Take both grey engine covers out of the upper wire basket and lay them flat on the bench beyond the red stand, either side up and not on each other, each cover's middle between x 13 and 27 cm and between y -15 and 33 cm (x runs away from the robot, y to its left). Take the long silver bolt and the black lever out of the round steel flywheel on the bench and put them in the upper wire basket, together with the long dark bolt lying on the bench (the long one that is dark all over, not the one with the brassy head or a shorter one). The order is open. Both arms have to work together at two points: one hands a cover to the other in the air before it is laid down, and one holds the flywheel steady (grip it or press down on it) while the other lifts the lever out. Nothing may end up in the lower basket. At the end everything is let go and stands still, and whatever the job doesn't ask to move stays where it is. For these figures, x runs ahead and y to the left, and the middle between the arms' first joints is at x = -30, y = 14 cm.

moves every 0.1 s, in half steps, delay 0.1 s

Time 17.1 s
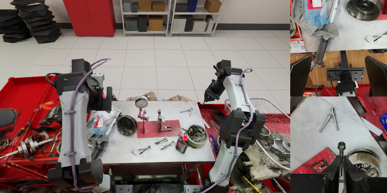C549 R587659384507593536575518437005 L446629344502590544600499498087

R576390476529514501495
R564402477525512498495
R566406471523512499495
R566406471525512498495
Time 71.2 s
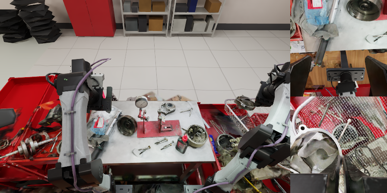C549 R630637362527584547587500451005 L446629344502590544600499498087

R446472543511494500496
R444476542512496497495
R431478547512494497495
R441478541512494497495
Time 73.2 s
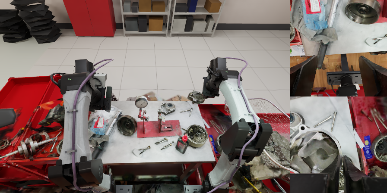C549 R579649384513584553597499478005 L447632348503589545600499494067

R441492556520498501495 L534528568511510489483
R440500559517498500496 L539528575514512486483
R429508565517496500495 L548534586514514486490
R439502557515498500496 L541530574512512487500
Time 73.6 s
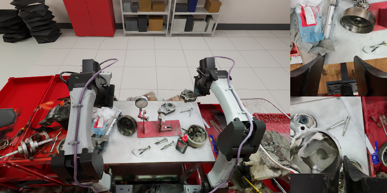C549 R567651388510582556599499484005 L452637358508588548599497488050

R440500559516498502495 L541528576514512486487
R438494561519498503495 L544528577516514485486
R426492568520496503496 L549532586516516485492
R435482563523496504496 L544528571512514487500
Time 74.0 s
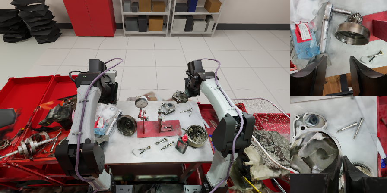C549 R559657391509583555599498488005 L456641366513585551598494483037

R432476566526498505496 L542528573514514486492
R431472571526498505495 L543530575513514484491
R419478578526496505495 L549534586515516483494
R429478570524498506495 L544532571512514487500
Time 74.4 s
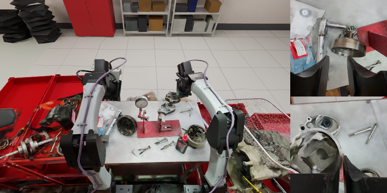C549 R548661395506582556600498493005 L460645375520582553597491478029

R429480565524498506496 L546528572514516486500
R427478566524498506495 L547526574516516485500
R418476574526496507495 L551532583515518483500
R427474566525498507495 L544526571514516486500
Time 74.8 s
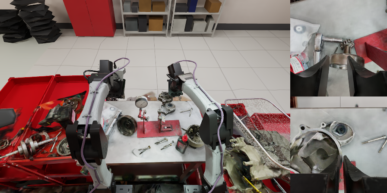C549 R537666400504581558600497498005 L465652385527579555595487472028

R426480562522496506495 L547518574516516485500
R425480565522496506495 L552506581520518485500
R414482571522496506495 L560508590522520485500
R428482557520498507495 L551504574519518488500
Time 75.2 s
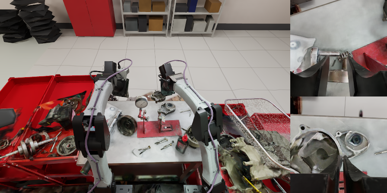C549 R526669406500580561600497503005 L470657394533576555593484466028

R435492548517498506496 L559498571519518488500
R444500542516498507495 L568488574523520488500
R443502551518500508495 L577484579525522488500
R452494547518500508495 L563488561520518490500
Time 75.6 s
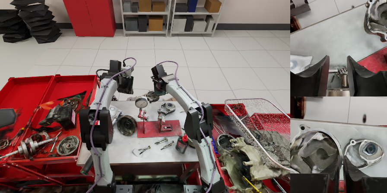C549 R519673408499580560600497506005 L476659402538573557590483461028

R463488541518502508496 L555498551516516491500
R473480539519504510495 L546502546514512492500
R478476541522504511495 L548504545514512492500
R481482538521504509495 L547504542512512493500
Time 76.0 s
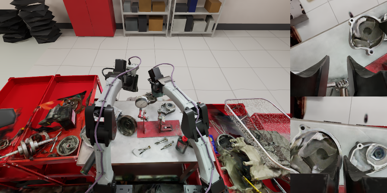C549 R516677409498580560600497508005 L482660407542570558588484455028

R483490533518504508495 L543502537512510493500
R485484527516504507495 L534494532512508493500
R484472530516504509495 L528498527510508494500
R482464531518504508495 L524502527510506494500
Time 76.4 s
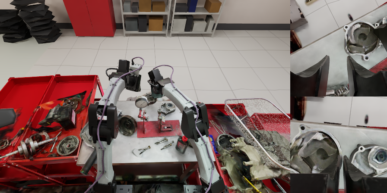C549 R516680410498579561600497508005 L486662410544568558587484453028

R482464531518504508495 L524508527509506494500
R484466530516504509495 L525512524509506494500
R483466528516504509496 L524516523507506495500
R483466528516504509495 L523514521504506494500
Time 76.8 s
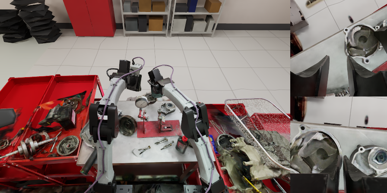C549 R516680410498579561600497507005 L487662412544567559587485452028

R483466528516504509495 L520514518504506494500
R483466528516504509495 L519512514504504494500
R483466528516504509496 L519504514504504494500
R484468526516502507495 L519504514504506494500
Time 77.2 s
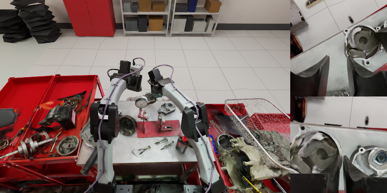C549 R515680411498579562600497507005 L487664412544567559586485452028

R487472520513502506495 L518504512504504494500
R489474515510500504495 L518504512504504494500
R492478512508500503495 L518506512504506494500
R494480511505500502495 L518506512504506494500
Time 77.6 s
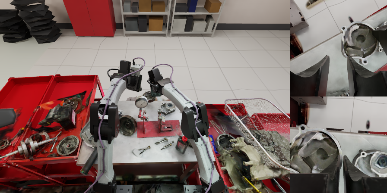C549 R514679413497576565600499506005 L487664412544567559586485452028

R495480509 L517506510504504494500
R495482509 L517506510504504494500
R498490505 L517506510504504494500
R497492503 L517508510502506495500
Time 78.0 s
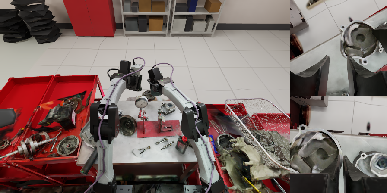C549 R514677413497575566600500506005 L487663413544567560586485452028

R497492503 L518508508502506495500
R497492503 L518508508502504495500
R497492503 L518508508502506495500
R497492503 L518508508502506495500
R497492503 L518508508502504495500
R497492503 L518508508502504495500
R498496501 L516508509502504495500
R499504498 L516508509502506495500
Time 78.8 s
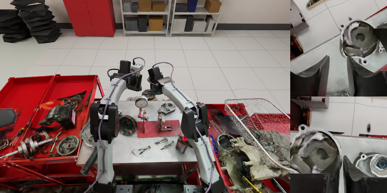C549 R513675414496574567600500506005 L487663413545567560586485452028

R501508497 L516508509502504495500
R501508497 L516508509502504495500
R500508496 L522522513502506495500
R500508496 L528534517502506495500
R501508497 L532546520501506493500
R501508497 L533556519501506493500
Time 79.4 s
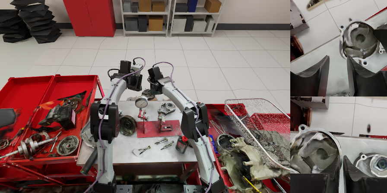C549 R513675414496574567600500506005 L488664414545566560586486451028

R500508496 L531554518500506494500
R501508497 L528542517501504493500
R501508497 L526532517503504492500
R500508496 L526528516503504492500
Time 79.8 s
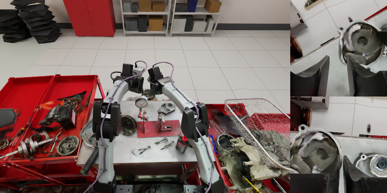C549 R513675414496574567600500506005 L490670415546566559586485451028

R500508496 L526530516501504493500
R501508497 L525536514501504493500
R501508497 L526538511500504494500
R500508496 L523530510500504494500
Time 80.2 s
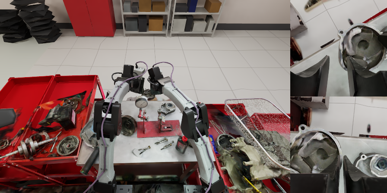C549 R513675414496574567600500506005 L491672416546566560586485450028

R500508496 L521524509501504493500
R500508496 L518520508501504493500
R501508497 L518518508501504493500
R501508497 L517516506500504494500
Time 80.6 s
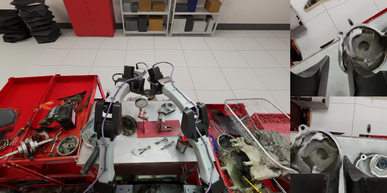C549 R513675414496574567600500506005 L492674416546565560585485450028

R501508497 L517516506500504494500
R501508497 L517516506500504494500
R501508497 L517516506500504494500
R501508497 L517516506500504494500
R501506497 L517516506500504494500
R501506497 L517514504500504496500
R501506497 L514506503
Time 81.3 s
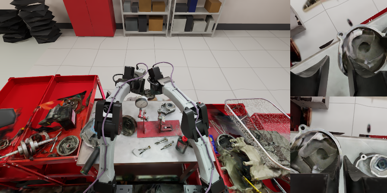C549 R513675414496574567600500506005 L493675417547565559585484450028

R499504496 L512500502
R499504496 L509500501
R499504496 L506502500
R499504496 L506502500
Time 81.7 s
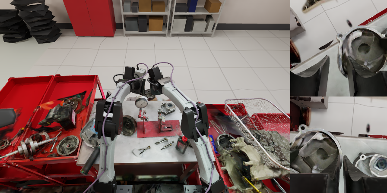C549 R514676414497574567600499505005 L493675417548565559585484449028

R499504496 L506502500
R499504496 L506502500
R499504496 L506502500
R499504496 L506502498
R499504496 L506502498
R497502497 L504502499
R497502497 L504504499
R497502497 L502504499
hold
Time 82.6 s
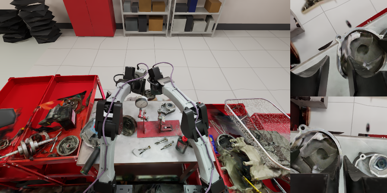C549 R514676414497574567600499505005 L494675417549564559584483449028

hold
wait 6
L499502498500500500472
L499502498500500500472
L499502498500500500488
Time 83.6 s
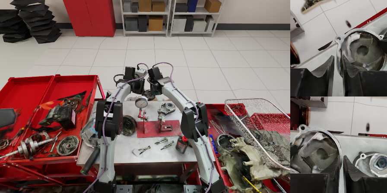C549 R514676414497575566600499505005 L494676417549564559584483449009

hold
hold
hold
hold
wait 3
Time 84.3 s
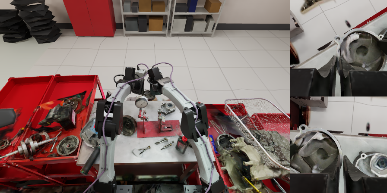C549 R513676414497575566600499505005 L494676417549564559584483449005

R501498502500500500524
R501498502500500500524
R501498502500500500518 L498496501
R504502500 L500490504
R506492493 L500490504
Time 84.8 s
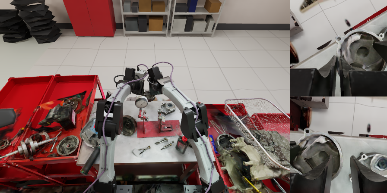C549 R513675414496574567600500506028 L494677417549565558584482449005

R506476487 L500490504
R511452474 L500490504
R514432460 L500490504
R516424455 L500490504
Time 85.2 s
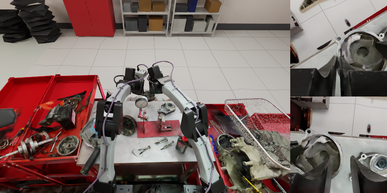C549 R513673414496574567600500506028 L494677417549565558584482449005

R533410442498498501500 L500490504
R547402436500496504500 L500490504
R563408427499494503500 L500490504
R571428424496494501500 L500490504
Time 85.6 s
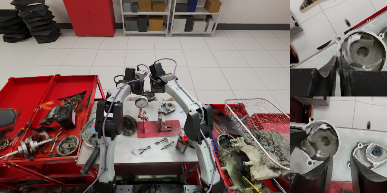C549 R515661406493574567600503508028 L494677417549565558584482449005

R581452427491494499500 L500490504
R581468429488492498500 L500490504
R577472424488490498500 L497498499502502499496
R573472415488490498500 L497508493502506499496
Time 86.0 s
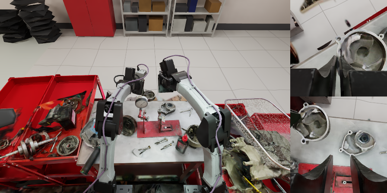C549 R526654398490575565599505509028 L494677417549564559584483449005

R569468410490488497500 L495518487502508499496
R566468407490488497500 L493530477502516499496
R565474405490488497500 L492538469504522499496
R564480401488488498500 L489534468508526499496
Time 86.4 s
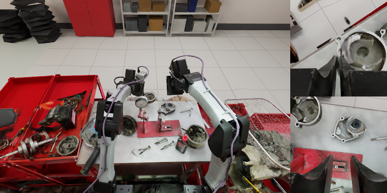C549 R535648387487576563599507513028 L495682413551566554582482445005

R547494423488490498500 L488512481512520497496
R544494422488490498500 L488506481514522497496
R543498414487488499500 L491504482517524495496
R552498397484488498500 L489516472516528496496
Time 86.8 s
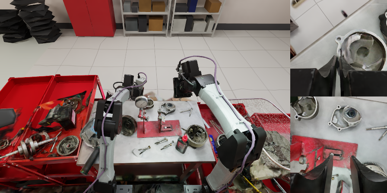C549 R541645378483578561598509516028 L493690409556567549576482438005

R542496416488490498500 L489502478513522495496
R539490415490490497500 L494500490515516494496
R539496409488490498500 L499504496515512494496
R547500397484490498500 L498520494511510496496
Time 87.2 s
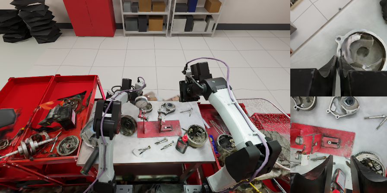C549 R546641370481578560598510518028 L492694407560566546572483432005

R537500416486490497500 L498514494509508496496
R533500420487490499500 L497514497507506495496
R526506425487490499500 L496520495505506496496
R528508424487492499500 L495524493502504495496
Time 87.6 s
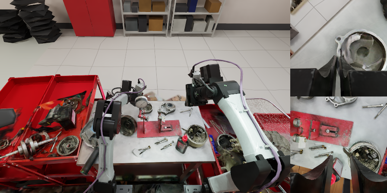C549 R550638361479579558597511521028 L492696407561564547570486430005

R525506428487492499500 L494528491
R521506434488492498500 L494530490
R518512443488492498500 L494528490
R516512448488494498500 L494522490
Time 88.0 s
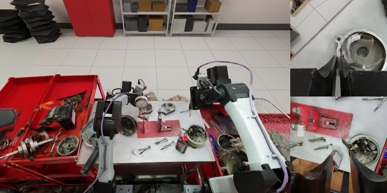C549 R553636355477580556597512522028 L492697407561563548569486429005

R514514449488494498500 L494520490
R515512451488496498500 L494518490
R515510451488496498500 L493518488
R515510451491496499500 L493518488
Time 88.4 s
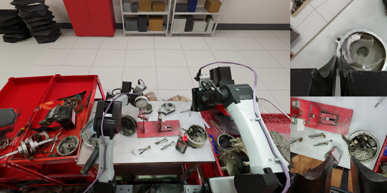C549 R555635352476580555596512523028 L492697408561563548569486429005

R513510456491496499500 L493518488
R510510461493496499500 L495518487
R507514465491496499500 L495518487
R506516467491496499500 L493518488
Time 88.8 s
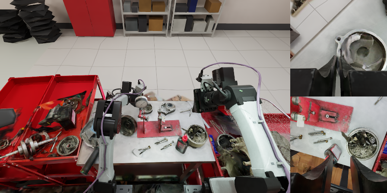C549 R555634350476580554596513524028 L492697408561563548569486429005

R507516469491496499500 L493518488
R507516469493498499500 L495518487
R508516471493498499500 L495518487
R508516471492498497500 L493518488
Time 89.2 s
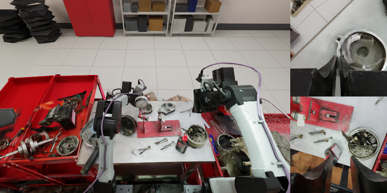C549 R555635350475581554596513524028 L492697408561563548569486429005

R508514471493498499500 L495518487
R508514471493498499500 L495518487
R508514471493498499500 L493518488
R508514471493498499500 L495518487
R508514471492498497500 L495518487
R506512476493498499500 L493518488
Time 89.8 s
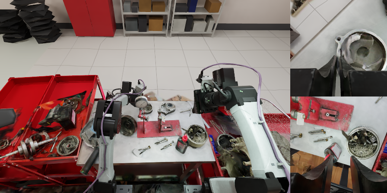C549 R556635348476581553596513524028 L492697408561563548569486429005

R502508484 L495518487
R502508488 L495518487
R503508490 L495518487
R503508490 L495518487
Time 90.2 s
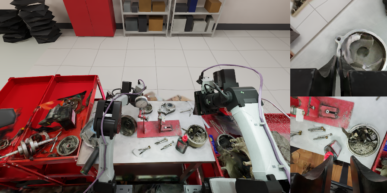C549 R556635347476582553596513525028 L492697408561563548569486429005

R503508490 L495518487
R503508490 L494516490
R503508490 L494516490
R501508491 L494516490
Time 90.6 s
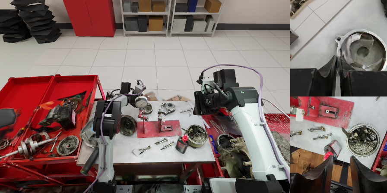C549 R556635347476582552596513525028 L492698407564560548568485428005

R501508491 L494516490495500504496
R501506491 L496516491495500504496
R501506493 L494516491495500504496
R501504493 L494516491495498504496
R501504493 L494516491495498504496
R500504494 L494516491495498504496
R500504494 L494516490495498504496
R500504494 L494516491495498504496
